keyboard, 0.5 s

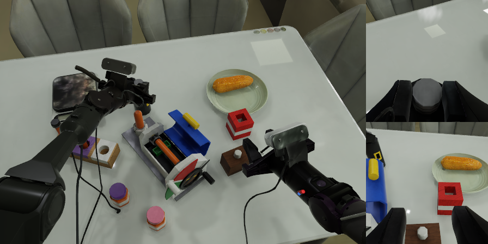R 168 561 349, -35 42 83, 92 0 39, 41. L -126 625 573, 32 49 81, 93 -1 -36, 26. Camera 743, 0 82 58, 100 0 0

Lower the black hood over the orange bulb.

L> a3 r41 i1 x26
